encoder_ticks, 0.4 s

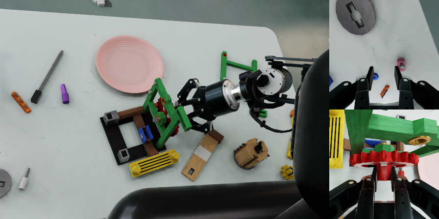R joints 85 -30 -28 81 46 4 -24, 368 -95 92, 12 55 -83, 93 24 29, 23. L joints -58 70 14 -106 18 13 41, 256 417 57, 18 16 -97, -82 57 -6, 42. Camera 3 203 857, 42 -30 -85, -15 -95 27
3012,1704,1732,2969,2568,2099,1772,23,1384,2841,2203,837,2248,2199,2513,42

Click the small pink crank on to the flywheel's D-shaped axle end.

3012,1704,1732,2969,2568,2099,1772,6,1356,2848,2248,852,2199,2226,2518,43
